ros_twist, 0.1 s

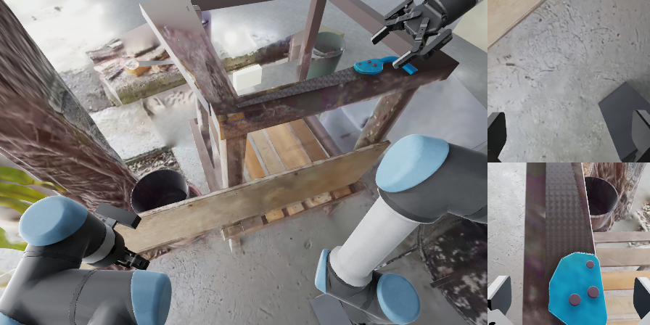R 460 -400 636, 13 66 -74, 99 -11 7, 85. L 327 317 308, 1 0 -100, -64 -77 0, 85. Camera 95 100 941, 53 -22 -82, -37 -93 1

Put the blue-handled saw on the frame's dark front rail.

right_twist: {linear: {x: -0.117, y: -0.035, z: 0.080}, angular: {x: 0.01, y: -0.44, z: -0.03}}
right_gripper: {position: 0.085}
left_twist: {linear: {x: 0.000, y: 0.000, z: 0.000}, angular: {x: 0.00, y: 0.00, z: 0.00}}
left_gripper: {position: 0.085}
